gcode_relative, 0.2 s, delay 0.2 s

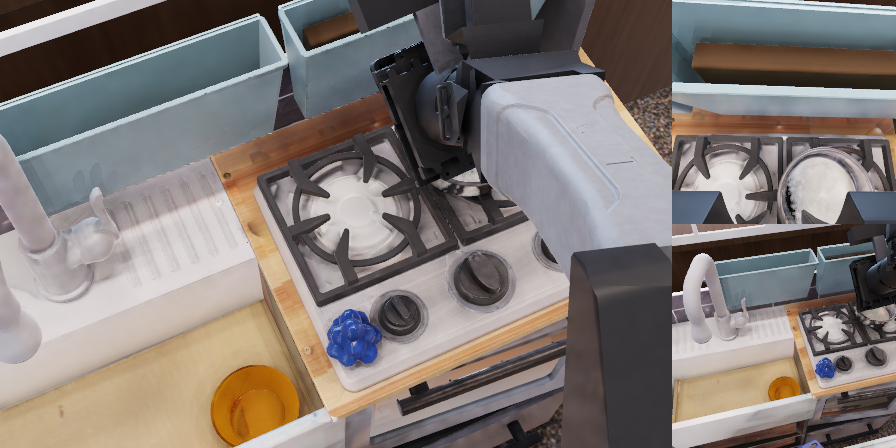R 362 -121 72, 59 -7 -81, -3 -100 7, 27. Camera 35 139 725, 42 -21 -88, -45 -89 0

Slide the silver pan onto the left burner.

G91 G1 X1.4 Y-0.6 Z-5.9 A0.1 B-0.1 C-0.3 S27.4
